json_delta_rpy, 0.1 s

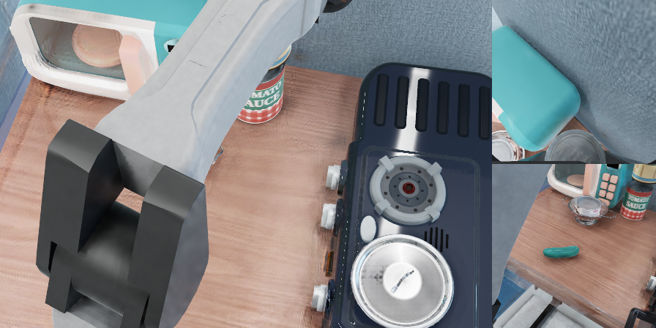R 497 -65 159, 54 48 -70, 70 -71 5, 62. Camera -11 -161 793, 47 10 -88, 21 -98 0

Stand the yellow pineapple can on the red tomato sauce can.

{"arm": {"grip": 0.29}}
